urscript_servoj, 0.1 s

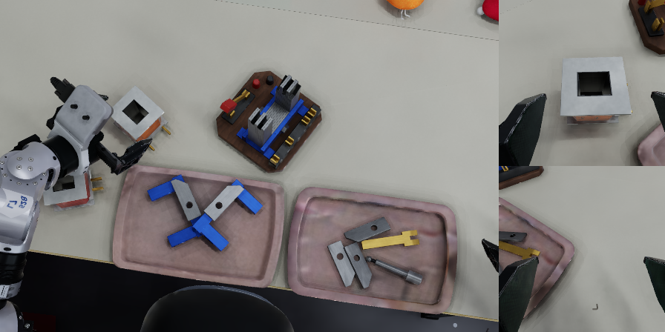R joints -4 -65 -31 19 30 25 76, 258 -322 94, 62 58 -53, 61 -78 -13, 82. L joints -25 48 4 -12 -27 51 -34, 336 187 60, 66 -47 -59, -57 -82 1, 82. Camera 84 -18 916, 24 3 -97, 14 -99 0
servoj([-0.0626, -1.1293, -0.5371, 0.3269, 0.5198, 0.4345, 1.3242]) # right
rq_move(0) # right
servoj([-0.4359, 0.8365, 0.0722, -0.2016, -0.4704, 0.8956, -0.6020]) # left
rq_move(0) # left

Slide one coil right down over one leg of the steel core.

servoj([-0.4887, 0.7952, 0.0023, -0.1200, -0.4260, 0.8509, -0.5805]) # left
